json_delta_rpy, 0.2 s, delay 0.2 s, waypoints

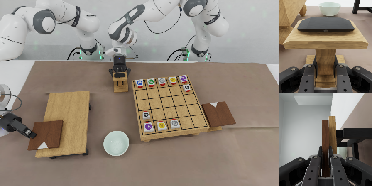R 745 -498 127, 46 89 0, 0 0 -100, 13. L 371 -154 35, 92 7 -38, 7 -100 1, 27. Camera 1052 -54 873, -59 1 -81, 0 100 2

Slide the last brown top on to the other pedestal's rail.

{"right": {"position": {"x": -0.1, "y": 0.0, "z": 14.5}, "rotation": {"roll": 0.3, "pitch": 0.0, "yaw": 0.3}, "grip": 0.00}, "left": {"position": {"x": -1.1, "y": 1.0, "z": 1.0}, "rotation": {"roll": -0.1, "pitch": 0.5, "yaw": 0.3}, "grip": 0.00}}
